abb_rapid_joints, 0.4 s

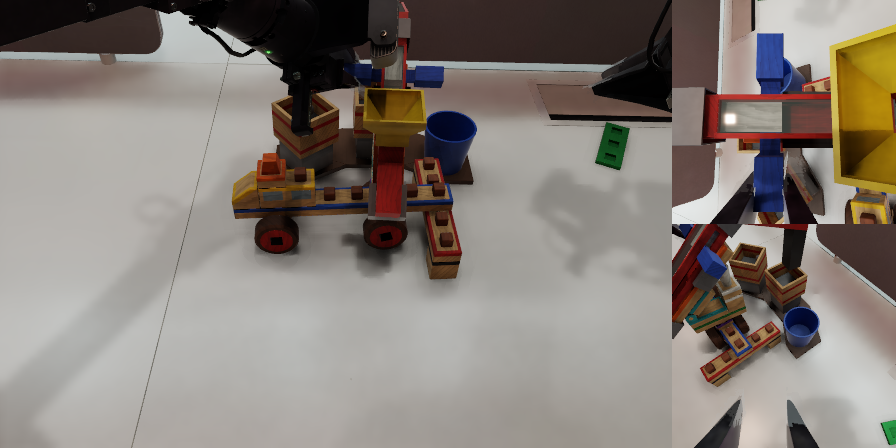R joints -7 89 84 -51 -43 -47, 391 -230 231, 45 64 -62, 81 -58 -2, 26. L joints -28 106 98 -36 16 69, 433 18 207, 44 -58 -69, -83 4 -56, 16. Camera -74 40 533, 68 -2 -74, 0 -100 2
T_ROB_R: MoveAbsJ [-6.6,89.3,83.5,-50.5,-43.3,-47.4], vmax, fine, tool0;
T_ROB_R: g_MoveTo 26.4;
T_ROB_L: MoveAbsJ [-27.8,106.5,97.5,-35.6,16.4,69.5], vmax, fine, tool0;
T_ROB_L: g_MoveTo 15.9;

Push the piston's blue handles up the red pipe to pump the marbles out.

T_ROB_R: g_MoveTo 26.9;
T_ROB_L: MoveAbsJ [-28.8,103.7,93.3,-31.9,13.1,67.3], vmax, fine, tool0;
T_ROB_L: g_MoveTo 0.0;
